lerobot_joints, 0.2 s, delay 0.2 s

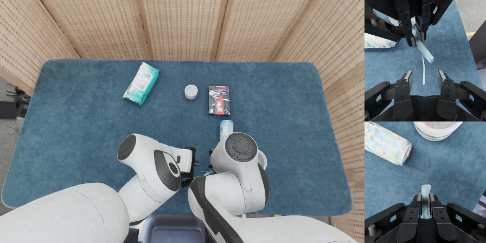R joints 11 -10 6 -164 2 154 34, 343 -150 98, 0 0 -100, -90 -43 0, 10. L joints -38 3 -2 -150 -82 153 84, 330 -69 99, -3 -56 -83, -100 5 0, 40. Camera 226 -31 852, 36 2 -93, 7 -100 0
{"right_j1.pos": 11.2, "right_j2.pos": -10.0, "right_j3.pos": 5.7, "right_j4.pos": -164.0, "right_j5.pos": 2.2, "right_j6.pos": 154.2, "right_j7.pos": 34.4, "right_grip.pos": 12, "left_j1.pos": -37.6, "left_j2.pos": 3.3, "left_j3.pos": -1.6, "left_j4.pos": -150.4, "left_j5.pos": -81.5, "left_j6.pos": 153.1, "left_j7.pos": 83.6, "left_grip.pos": 47}

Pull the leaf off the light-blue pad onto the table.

{"right_j1.pos": 11.2, "right_j2.pos": -10.0, "right_j3.pos": 5.7, "right_j4.pos": -164.0, "right_j5.pos": 2.2, "right_j6.pos": 154.2, "right_j7.pos": 34.4, "right_grip.pos": 0, "left_j1.pos": -37.8, "left_j2.pos": 3.7, "left_j3.pos": -1.2, "left_j4.pos": -150.1, "left_j5.pos": -81.5, "left_j6.pos": 153.1, "left_j7.pos": 83.9, "left_grip.pos": 47}
